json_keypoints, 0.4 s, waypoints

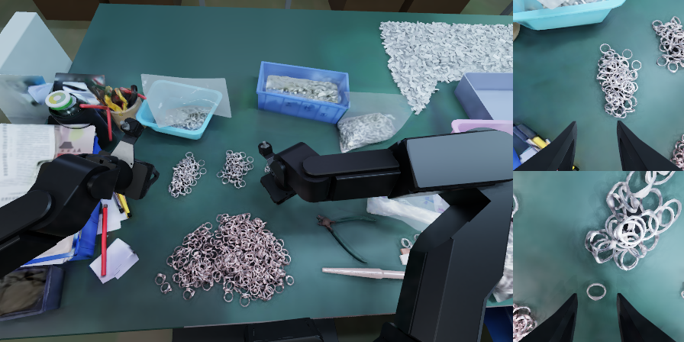R 485 -69 24, 2 0 -100, 43 -90 1, 37. L 524 237 105, 47 -22 -85, -42 -91 0, 37. Base. Camera 264 46 583, 46 -9 -88, -9 -99 6
{"right": {"points": [483.0, -69.0, 144.4, 473.0, -43.3, 24.2, 497.6, -94.7, 24.6]}, "left": {"points": [466.9, 263.6, 207.7, 511.6, 211.1, 105.4, 535.8, 262.9, 105.4]}, "base": [0.0, 0.0, 0.000]}

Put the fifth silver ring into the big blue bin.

{"right": {"points": [481.9, -67.7, 132.3, 470.7, -40.5, 12.4, 496.1, -93.1, 12.3]}, "left": {"points": [467.2, 263.5, 207.7, 511.6, 210.7, 105.2, 536.2, 263.5, 105.3]}}
